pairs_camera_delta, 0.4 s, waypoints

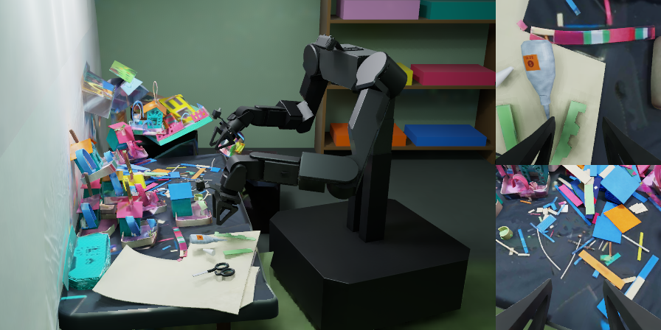R -129 -77 2188, -69 72 -8, -42 -31 85, 53. L -90 160 1694, -35 90 25, -24 -34 91, 49. Camera 810, 0 -94 -34

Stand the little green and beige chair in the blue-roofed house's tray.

R: position x=+0 y=+0 z=+0 grip=+1 | L: position x=-37 y=-63 z=+157 rotation rx=-4.4 ry=+14.1 rz=+8.1 grip=+1
